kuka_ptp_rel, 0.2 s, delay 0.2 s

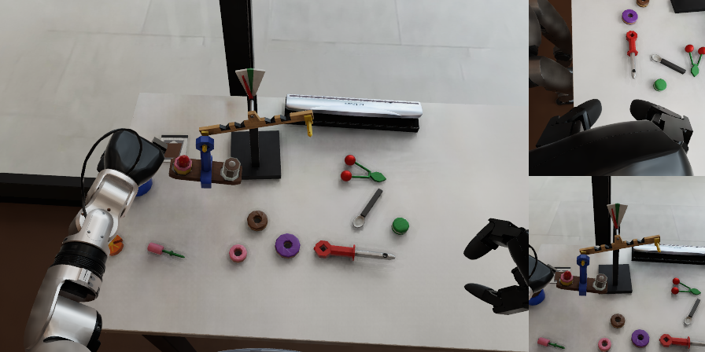R joints 42 -63 -31 -32 11 22 8, 197 -272 127, 16 55 -82, 98 -15 9, 33, tips -14 57 126, -14 99 124, -48 37 56. L joints -36 34 -20 33 82 -6 -1, 397 227 26, 13 22 -97, 86 -50 0, 67, tips 29 47 123, 30 124 129, 51 42 48. Camera 0 -6 709, 50 1 -86, 1 -100 -1

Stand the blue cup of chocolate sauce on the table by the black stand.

R: GRIP(29.9)
L: PTP_REL {A1 0.34, A2 -0.08, A3 0.01, A4 -0.60, A5 0.09, A6 0.45, A7 -0.22}
L: GRIP(28.5)
L: SET_thumb({thumb_x -0.8, thumb_y 2.5, thumb_z 0.2})
L: SET_index({index_x -0.6, index_y -2.9, index_z 0.0})
